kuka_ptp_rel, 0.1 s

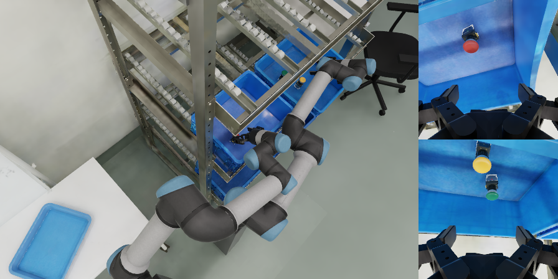R joints -82 -180 17 -109 -213 85, 201 -1126 257, 83 14 -54, -19 98 -3, 85. L joints -277 -46 69 -111 -44 98, 217 -529 256, 72 -6 -69, 22 97 14, 85. Camera -139 68 1476, 32 -34 -88, -72 -69 0

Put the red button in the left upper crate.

R: GRIP(84.9)
L: GRIP(84.9)
